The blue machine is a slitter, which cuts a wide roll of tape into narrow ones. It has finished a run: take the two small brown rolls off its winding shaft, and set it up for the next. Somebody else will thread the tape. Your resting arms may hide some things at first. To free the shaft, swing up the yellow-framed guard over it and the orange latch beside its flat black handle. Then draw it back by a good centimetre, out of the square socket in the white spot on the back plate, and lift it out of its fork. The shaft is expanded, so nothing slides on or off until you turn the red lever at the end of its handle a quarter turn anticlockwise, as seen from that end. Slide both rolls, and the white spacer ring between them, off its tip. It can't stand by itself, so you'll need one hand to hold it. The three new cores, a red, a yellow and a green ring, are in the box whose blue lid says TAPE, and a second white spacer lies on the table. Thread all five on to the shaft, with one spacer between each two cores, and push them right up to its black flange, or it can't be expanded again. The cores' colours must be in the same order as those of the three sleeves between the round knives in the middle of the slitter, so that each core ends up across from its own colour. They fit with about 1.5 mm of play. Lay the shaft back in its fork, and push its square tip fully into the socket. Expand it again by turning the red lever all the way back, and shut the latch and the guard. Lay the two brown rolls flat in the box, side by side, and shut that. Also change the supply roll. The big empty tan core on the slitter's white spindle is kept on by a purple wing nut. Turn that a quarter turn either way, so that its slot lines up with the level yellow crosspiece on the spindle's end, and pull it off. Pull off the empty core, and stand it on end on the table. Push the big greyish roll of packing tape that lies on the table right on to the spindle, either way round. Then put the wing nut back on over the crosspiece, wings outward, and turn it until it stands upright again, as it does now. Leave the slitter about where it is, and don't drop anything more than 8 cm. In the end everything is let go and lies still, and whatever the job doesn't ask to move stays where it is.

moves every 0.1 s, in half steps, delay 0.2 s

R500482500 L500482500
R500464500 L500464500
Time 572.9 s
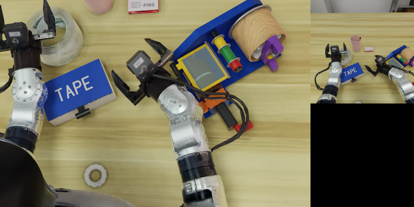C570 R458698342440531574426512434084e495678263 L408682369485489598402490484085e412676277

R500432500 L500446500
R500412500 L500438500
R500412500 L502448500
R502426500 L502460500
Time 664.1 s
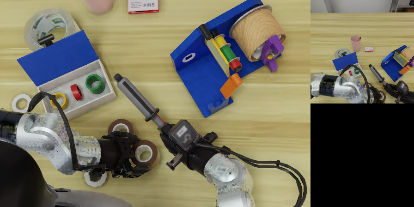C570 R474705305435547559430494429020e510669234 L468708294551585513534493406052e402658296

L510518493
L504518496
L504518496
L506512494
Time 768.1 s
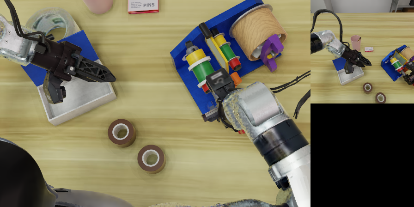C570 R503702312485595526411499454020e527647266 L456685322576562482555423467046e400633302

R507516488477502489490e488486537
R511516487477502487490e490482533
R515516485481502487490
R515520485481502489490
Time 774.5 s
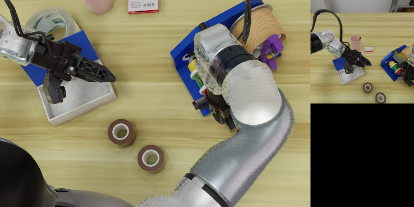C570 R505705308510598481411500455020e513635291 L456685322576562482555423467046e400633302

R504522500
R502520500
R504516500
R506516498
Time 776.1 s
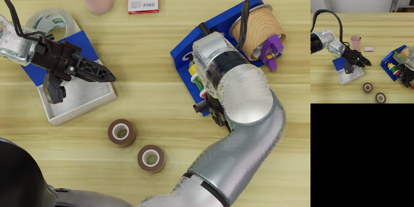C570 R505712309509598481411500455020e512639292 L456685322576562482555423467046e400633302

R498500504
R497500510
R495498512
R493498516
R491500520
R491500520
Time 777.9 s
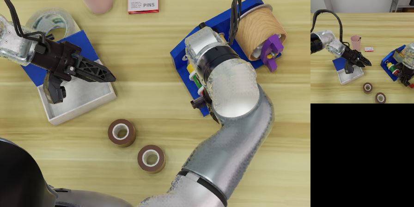C570 R504712310511597478411500455020e508640294 L456685322576562482555423467046e400633302

R495500512
R495498512508500506490
R495498512512500507490
R496498508508500506490
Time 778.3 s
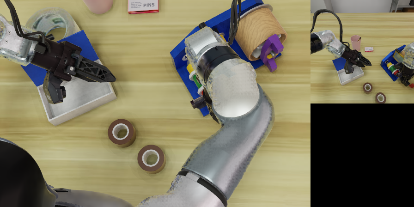C570 R504712311511597479411500454020e508640294 L456685322576562482555423467046e400633302

hold
R502498498
R502498498
R502498498
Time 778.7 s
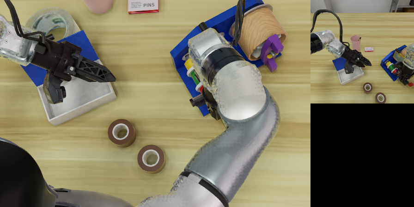C570 R503712312507598484411499454020e510639293 L456685322576562482555423467046e400633302

R502498498
R502498498
R502498498
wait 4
R502500498500500498514
R502500500500500498509
R500500498500500500506
R496502494
R496504494
R496504494
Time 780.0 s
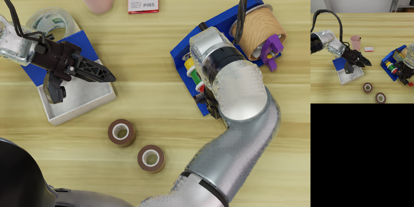C570 R504711313508599485411501455029e510639293 L456685322576562482555423467046e400633302

R500490492
R501476488
R503458484
R501450484
R499466488
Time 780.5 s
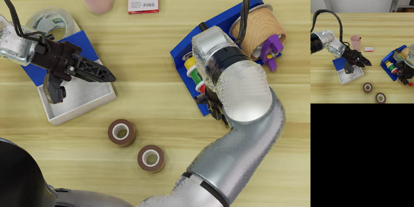C570 R505709312508599485411501455028e512637292 L456685322576562482555423467046e400633302

R494486492
R494498496
R496498500
hold
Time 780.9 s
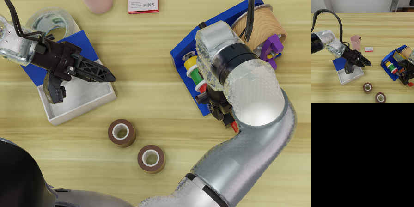C570 R505704310508598485411501455028e514634290 L456685322576562482555423467046e400633302

hold
hold
R494486508504494506472
R493470514509490510472
R497454526517490519486
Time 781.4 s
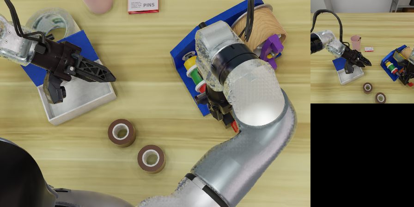C570 R505703310507599485411500455021e515633290 L456685322576562482555423467046e400633302

R502446532523494525500
R512448539526496531500
R516454541526496533500
R528466541528496531500
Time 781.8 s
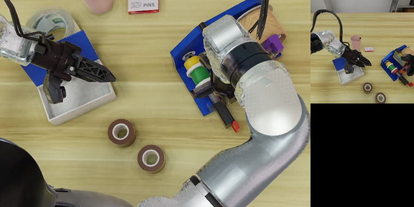C570 R505695315496600494413493452000e518628286 L456685322576562482555423467046e400633302

R536474538528494531500
R540488536528490531500
R546500532526490531500
R541514526524488529500
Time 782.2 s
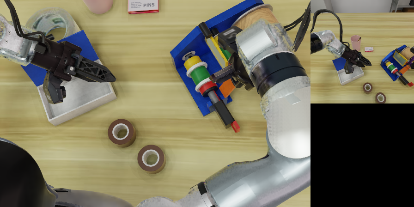C570 R509688321475596510416483449000e523626280 L456685322576562482555423467046e400633302

R533520520523486527500
R525518515519488519500
R512516509515490513500
R506514508511494509500
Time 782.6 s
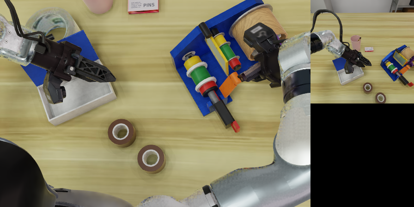C570 R514691325457588519423475441000e525630277 L456685322576562482555423467046e400633302

R502516504509494510500
R504516502507496510500
R502514502507496510500
R504514502507498510500
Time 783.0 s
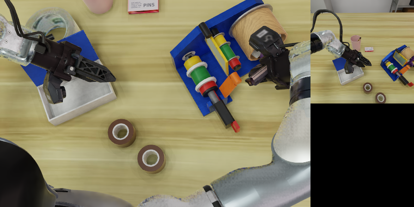C570 R515694326450584522428474436000e525634278 L456685322576562482555423467046e400633302

R504512500506498508500
R506508500504500504500
R504502500
R504502500
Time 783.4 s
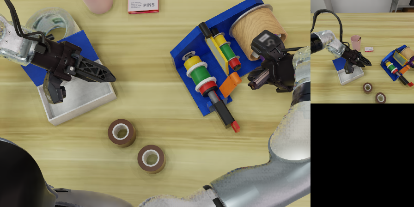C570 R514696326445580523431472433000e524637279 L456685322576562482555423467046e400633302

R504502498
R504502498
R504502498
R504502498
R504502500
R504500500
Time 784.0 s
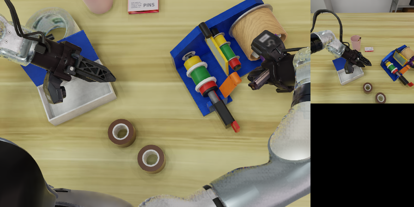C570 R514697326445580524431472433000e524637279 L456685322576562482555423467046e400633302

hold
hold
hold
R494506502
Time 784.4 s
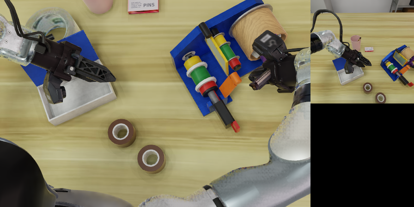C570 R515697326445580524431472433000e524637279 L456685322576562482555423467046e400633302

R488510505
R484512507
R482512509
R482508505
R482504501
R480496495
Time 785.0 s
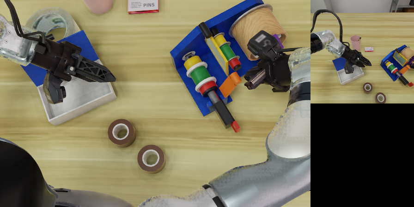C570 R513698327445580524431473433000e524638279 L456685322576562482555423467046e400633302

R476488491
R469484490
R461482488
R449488483500496504500
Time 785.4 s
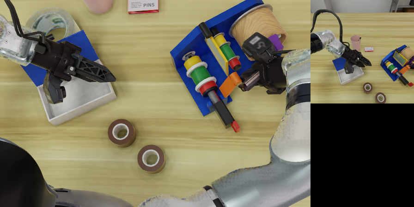C570 R511698326447581525429474434000e525636277 L456685322576562482555423467046e400633302

R443494479500496504500
R443502479500496504500
R445510479500496504500
R451520481
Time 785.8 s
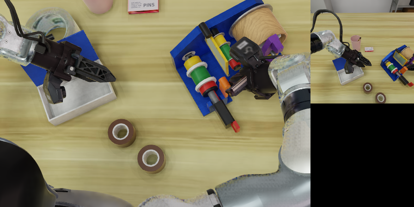C570 R505696324446580526429474434000e527633274 L456685322576562482555423467046e400633302

R457522482
R469518488
R476518491
R478520493
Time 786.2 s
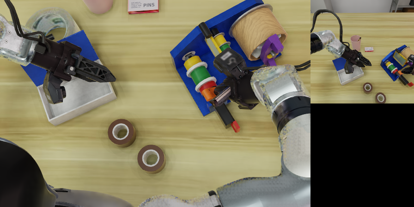C570 R499699321446580526430474434000e527634273 L456685322576562482555423467046e400633302

R480522493
R486514493
R490514495
R492516494
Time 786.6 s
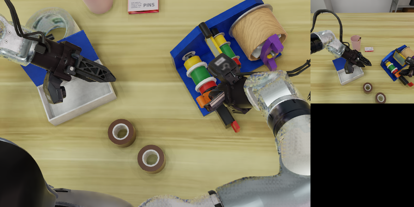C570 R496702320445580526430474434000e527635274 L456685322576562482555423467046e400633302

R492520494
R494520496
R496516496
R496512496
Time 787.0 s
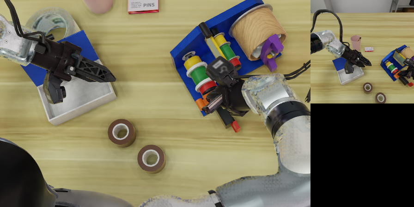C570 R495704320444579526431473433000e527637274 L456685322576562482555423467046e400633302

R498512492
R498514492
R498512492
R499512490
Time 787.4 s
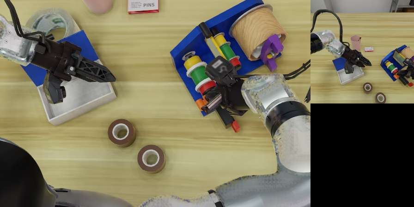C570 R494704320443578526431473433000e526637274 L456685322576562482555423467046e400633302

R499512490
R499512490
R499512490
R499512490
R499512490
R499512490
R499512490
R499512490
R505502490
R509492489
R513482489
R516474493
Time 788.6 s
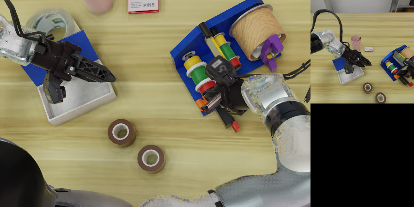C570 R495704320444578526431473433000e526637274 L456685322576562482555423467046e400633302

R508470498
R504472500
R502476500
R502478500
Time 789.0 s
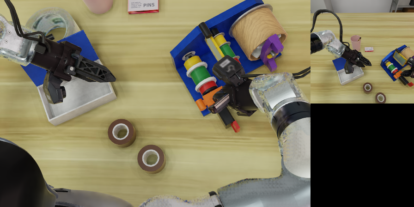C570 R498702319445580525430473434000e527635272 L456685322576562482555423467046e400633302

R500482494502500496500
R497486488504502492500
R495490480503504488500
R493492476503506486500
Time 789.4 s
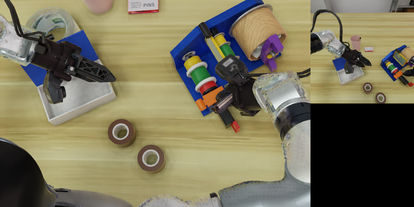C570 R500699317447581525429474435000e528632271 L456685322576562482555423467046e400633302

R494492466503510480500
R496492458505512476500
R496494454505512472500
R496496456503510474500
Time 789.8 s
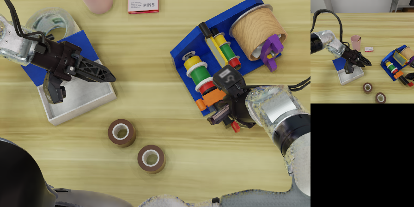C570 R501699312459586529422484439000e529629266 L456685322576562482555423467046e400633302

R496498458501510478500
R497498474501506488500
R499504478499504490500
R505508482499504490500
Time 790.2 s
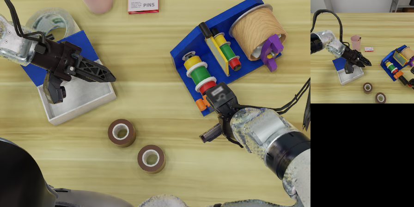C570 R502698306476591534417498445000e530625261 L456685322576562482555423467046e400633302

R505508480499504490500
R505506482499504490500
R505506482499504490500
R505506482499504490500
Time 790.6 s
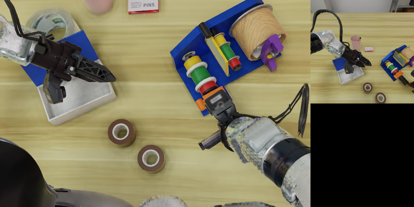C570 R504699303483592536415505448000e530625260 L456685322576562482555423467046e400633302

R505506482498504492500
R501504486
R497502490
R498502492
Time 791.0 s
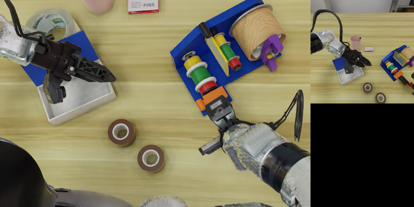C570 R505700302490593536414510450000e530625260 L456685322576562482555423467046e400633302

R496502494
R496502494
R496502494
R496500496
hold
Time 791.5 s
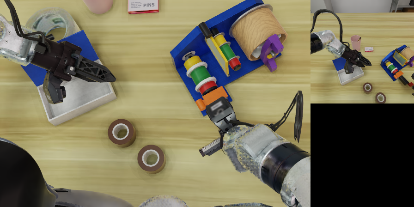C570 R505700301490593536414510451000e530625260 L456685322576562482555423467046e400633302

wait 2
R500508506
R501518510
R501524514
R505524516
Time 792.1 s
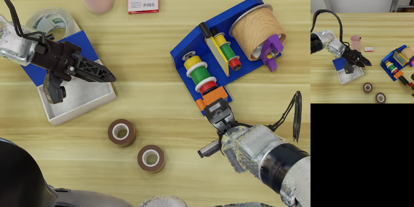C570 R504701300489593535414509450000e530625260 L456685322576562482555423467046e400633302

R511516515
R515510515
R519502515
R521500515
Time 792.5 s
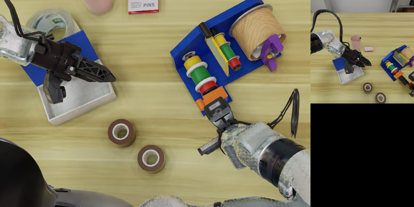C570 R505704302489593535414509450000e530628263 L456685322576562482555423467046e400633302

R527500517
R531502520
R523500517
R523506517506500498500
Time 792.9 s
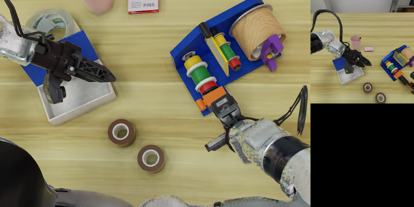C570 R508705304488593534414507450000e530628263 L456685322576562482555423467046e400633302

R523512515506502496500
R525514517506502494500
R519510511
R516512509
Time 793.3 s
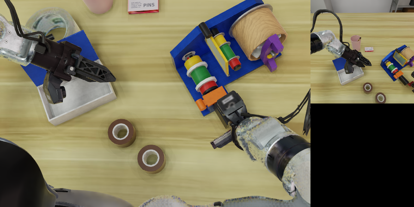C570 R509706305487593534414507449000e530629263 L456685322576562482555423467046e400633302

R512518505
R510520503
R508522498
R506520492
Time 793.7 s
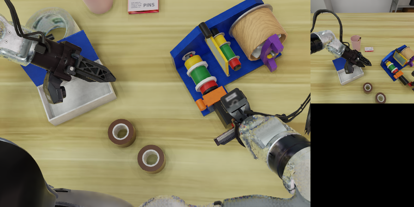C570 R511707308488592538414509450000e530629264 L456685322576562482555423467046e400633302

R503518486494498498500
R501518484492498498500
R501518484492500498500
R503518484492500498500
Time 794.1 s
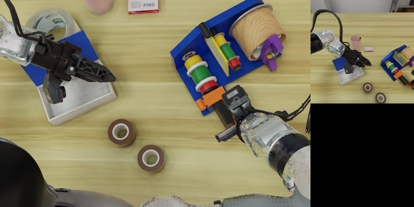C570 R512707309489591540414511451000e530630264 L456685322576562482555423467046e400633302

R501518482492500498500
R501518484492500498500
R501518482492500498500
R501518482492500498500
R501518482492500498500
R501518482492500498500
R501518482492500498500
R501518482492500498500
R499504478492500498500
R497492474492500498500
R494482470490500499500
R489472481
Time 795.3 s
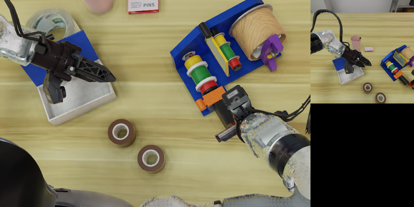C570 R512707308490591539414511451000e530630264 L456685322576562482555423467046e400633302

R490468493
R490472495
R494476498
R494480500
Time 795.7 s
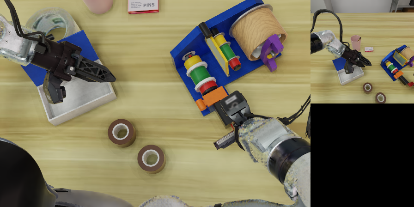C570 R511703304490593535414509450000e530626261 L456685322576562482555423467046e400633302

R499482510502498502500
R499482518504498506500
R504476536506500508500
R510470548506500508500
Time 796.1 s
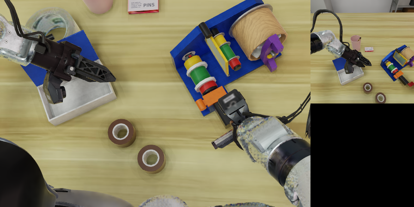C570 R510700304488593535414508450000e530625260 L456685322576562482555423467046e400633302

R512456569509500514500
R512446583509500518500
R511442592511500517500
R509442592511502517500
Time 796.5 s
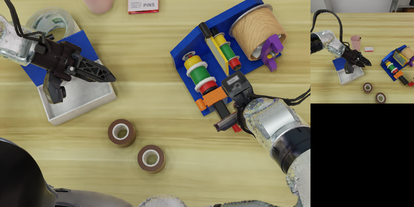C570 R510695312481591538414503449000e529624262 L456685322576562482555423467046e400633302

R504452576509502514500
R499460562509502512500
R496474544508500508500
R496482536506500504500
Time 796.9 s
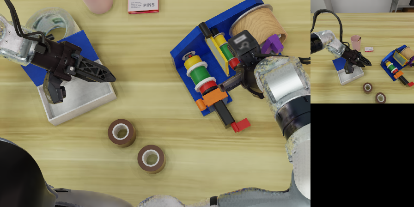C570 R510687326471587541414496449000e528625268 L456685322576562482555423467046e400633302

R494492530506500502500
R491498526506502500500
R493504522506502500500
R491508522
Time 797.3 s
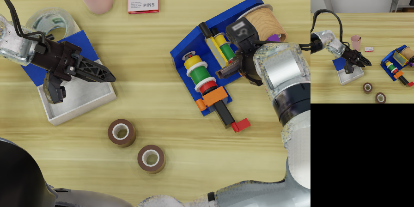C570 R508686330469585541415494448000e527627272 L456685322576562482555423467046e400632302

R489504519
R487500515
R482498505
R472496499
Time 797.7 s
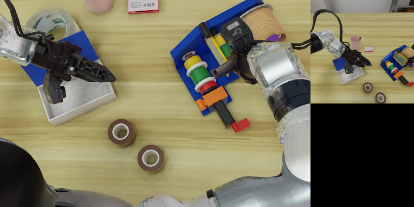C570 R507689332469585542415495448000e527628273 L456685322576562482555423467046e400632302

R460498492
R453502486
R451512484
R447520483
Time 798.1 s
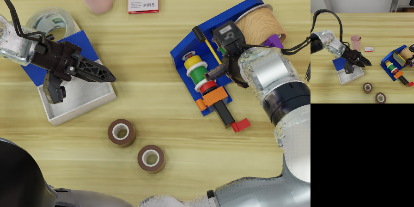C570 R503690330471585544414497450000e527629273 L456685322576562482555423467046e400632302

R455526486
R464526492
R476516499
R482516501
